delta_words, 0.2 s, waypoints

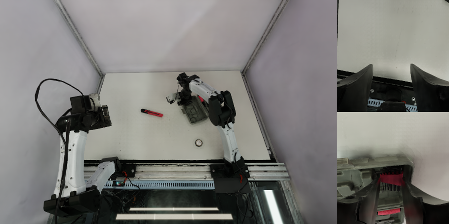R 95 822 560, -20 98 8, -33 -14 93, 34. L -342 643 318, -11 82 56, 98 0 20, 60. Camera 851, -2 86 51, 100 3 0

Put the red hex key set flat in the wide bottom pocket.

R left 4 down 10 near 1 tipaway 1 close 34 L right 0 tipaway 0 open 1
